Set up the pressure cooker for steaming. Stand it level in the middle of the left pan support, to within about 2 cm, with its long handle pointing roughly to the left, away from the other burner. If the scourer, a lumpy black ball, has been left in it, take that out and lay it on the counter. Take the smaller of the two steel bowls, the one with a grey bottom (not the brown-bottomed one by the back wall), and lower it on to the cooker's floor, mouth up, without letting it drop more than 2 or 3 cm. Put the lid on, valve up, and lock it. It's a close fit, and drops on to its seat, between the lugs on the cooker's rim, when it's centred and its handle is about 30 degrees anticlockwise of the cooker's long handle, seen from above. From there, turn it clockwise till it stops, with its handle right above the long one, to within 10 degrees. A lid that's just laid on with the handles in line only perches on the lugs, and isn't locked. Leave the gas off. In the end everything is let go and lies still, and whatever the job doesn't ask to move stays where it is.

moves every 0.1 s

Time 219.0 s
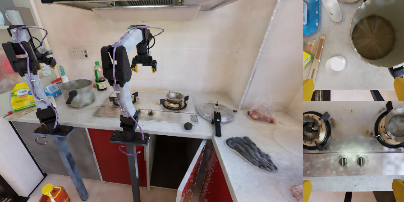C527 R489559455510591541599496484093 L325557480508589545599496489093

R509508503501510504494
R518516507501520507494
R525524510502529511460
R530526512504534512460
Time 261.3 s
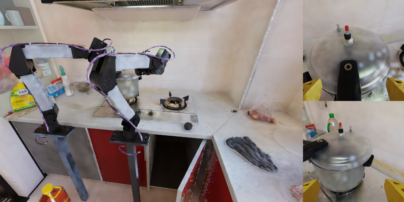C527 R485557463452521585587498549074 L441553474535539585593501462073

R495497498501497503500 L507535528507498494493
R495497497501497503500 L507528522506499494489
R495497497501497503500 L509524517505500495492
R495497498501497503500 L508528511503501499489
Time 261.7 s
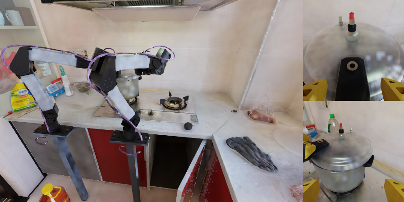C527 R485556463452521585587498550074 L441562478533535587594499465059

R496497498501497503500 L505535508500502502493
R496498498501498503500 L503533506499502504500
R496498498500498503500 L502528505498502505500
R496498498500498503500 L504518505499502503500
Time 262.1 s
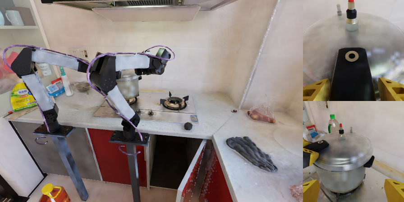C527 R484556463452520585587498550074 L440568478532537587594500465054

R496499498500498503500 L504517505499502503500
R496498498500498503500 L504517505499502503460
R496499498500498503500 L504516505499502503460
R496499498500498503500 L504517505499503503460
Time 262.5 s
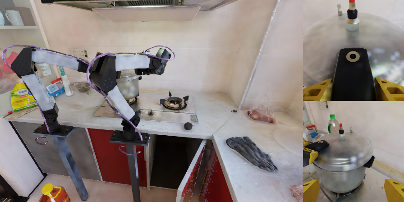C527 R484556463452520585587498550074 L440568478532537587594500465045

R496499498500498503500 L504517505499503503460
R496499498500498503500 L504517505499503503460
R496499498500498503500 L503483507505500497490
R497499498500498502500 L501449510511498490490
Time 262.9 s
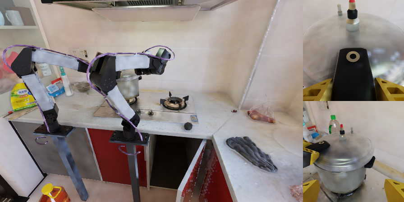C527 R484556463451520585586498550074 L440568478532536587594500465045

R497499498 L499423510515496484490
R498500499 L497397510519495478490
L497390510520495476490
L498386509521494474490
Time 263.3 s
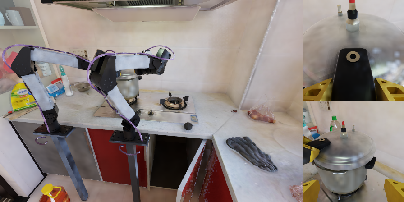C527 R484556463450519585586499551074 L441563479533536587593503464045

L499382508523500470490
L498380506524507468490
L496387506526515469490
L495385504528522469490
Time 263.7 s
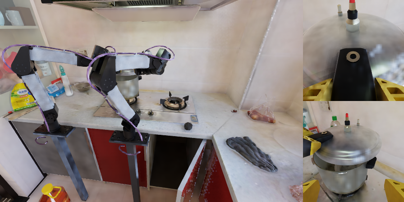C527 R484556463450519584586499551074 L442559480538535585591504458045

L491380501532525468490
L490377498535526468490
L492377496537527470490
L494376494538528471490
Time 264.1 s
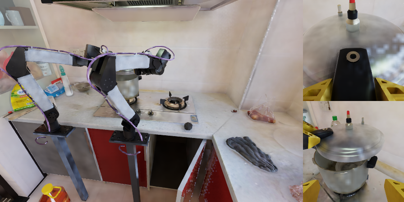C527 R483556462450519584586501551074 L438558484556534576580502440045

L494377493539528472490
L493378492541528473490
L494380493541525474490
L496381494541523475490
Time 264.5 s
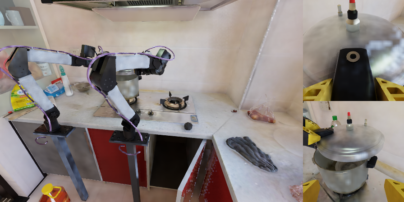C527 R483556463450520584586500551074 L433559488570533563567500425045

L499380492541519475490
L502382492540516476490
L504384491539513476490
L505385490538511476490
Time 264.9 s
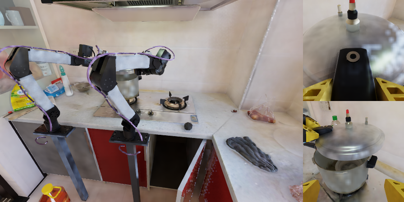C527 R483556463450520584586500551074 L432558489576531557560500420045

L505385491538509476490
L504386492537507476490
L504386493537506475490
L503386494537506475490
L503386494537506475490
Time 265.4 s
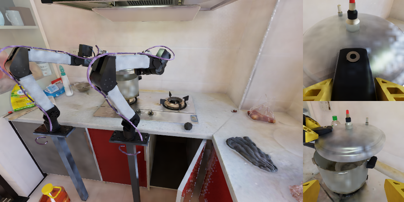C527 R483556463450519584586500551074 L432558488577531556558500419045

L503386494537506475490
L503386494537506475490
L503387493536506476490
L503387493536506476490
L503387493536506476490
L504394495534506477490
L505400497532506479490
L505406498529506480490
L506413499527506482490
L506419500525506483490
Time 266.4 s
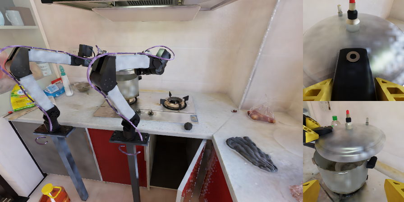C527 R483556463450519584586500551074 L433559489577531555558500419045

L506424501523506485490
L506426502522505485490
L507427502521505485490
L508426503521506485490
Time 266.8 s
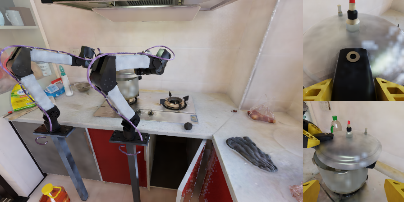C527 R483556463450519584586500551074 L432565488575539553559497419045

L509426505521505485490
L507421502523505484490
L505420497523505482490
L502421493523505482490
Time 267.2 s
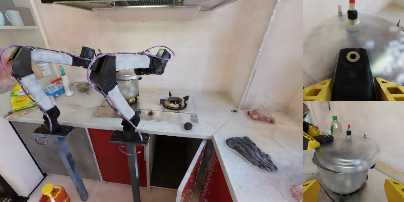C527 R483556463450519584586500551074 L432566488575541552558498419045

L499423490523505482490
L496425486522505483490
L495426482522505483490
L495427482521505482490
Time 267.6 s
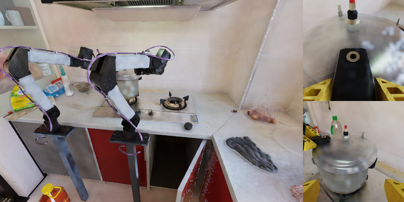C527 R483556463450519584586500551074 L429566485574541553558499419045

L495429482521505482490
L498435485520505482490
L502441488520506482490
L504446490519506482490
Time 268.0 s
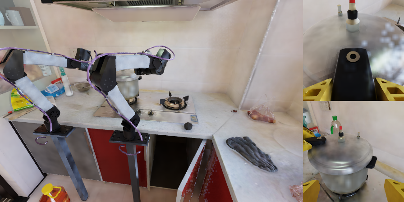C527 R483556463450519584586500551074 L426567483574540554559500419045

L505450491519506483490
L505454490518506484490
L504458489517506484490
L506456493516506485490
